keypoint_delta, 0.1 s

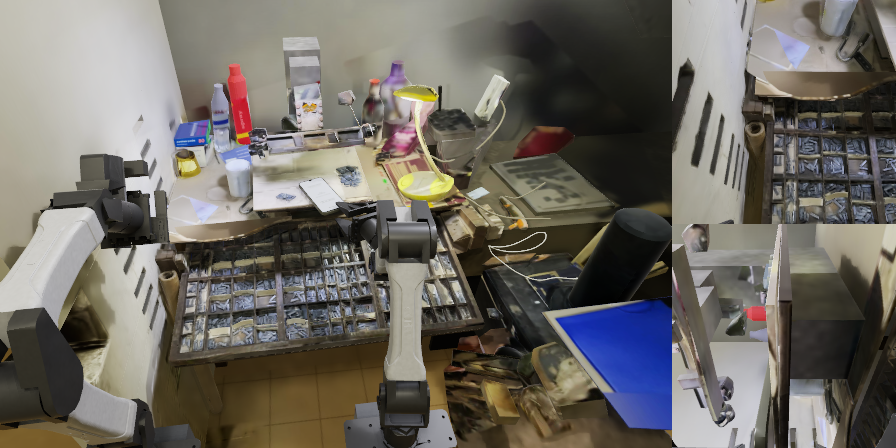R 8 659 864, -44 0 90, -1 100 -1, 52. L -384 549 620, -9 67 74, 99 -1 14, 73. Camera 776, 0 63 78, 100 0 0

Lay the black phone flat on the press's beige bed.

R515495477500502499500493501 L500500500500500500500500500
